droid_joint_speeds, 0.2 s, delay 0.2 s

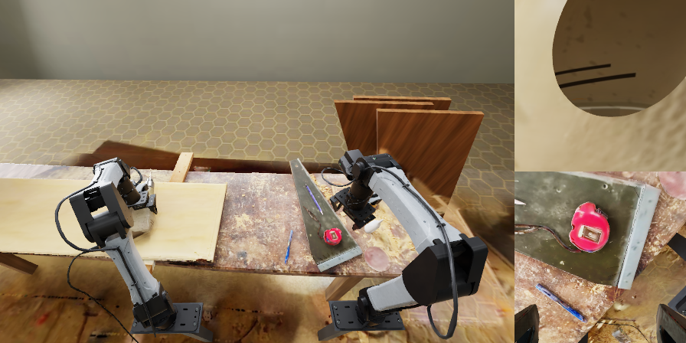R joints 10 85 81 -86 0 69, 242 -266 194, -1 0 -100, -86 -51 0, 76. L joints 27 126 103 -76 1 14, 347 482 65, -13 -8 -99, 23 -97 5, 93. Camera -113 11 838, 66 1 -75, -1 -100 -2

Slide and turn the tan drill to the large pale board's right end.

[0.00, 0.00, 0.00, 0.00, 0.00, 0.00, 0.22, -0.07, -0.13, -0.17, 0.04, 0.00, 0.56, 0.47]
